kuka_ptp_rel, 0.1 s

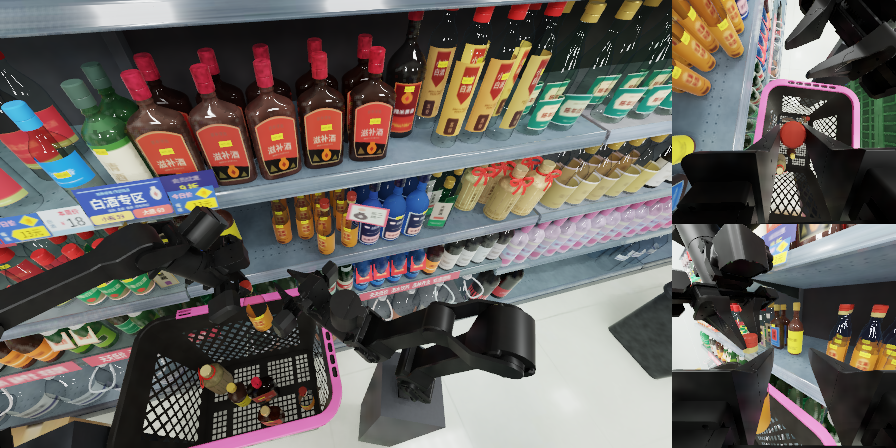R joints -16 75 9 66 13 0, 236 -146 172, 76 65 0, 65 -76 0, 40. L joints 18 122 117 -58 11 21, 241 -55 168, 7 -48 -88, -99 -14 0, 22. Camera -104 -198 736, 64 -13 -75, -20 -98 0

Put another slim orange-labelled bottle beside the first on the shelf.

R: PTP_REL {A1 2.17, A2 2.91, A3 0.66, A4 2.23, A5 0.19, A6 0.00}
R: GRIP(39.7)
L: PTP_REL {A1 0.02, A2 0.65, A3 1.88, A4 -0.99, A5 -0.40, A6 -0.15}
L: GRIP(0.5)
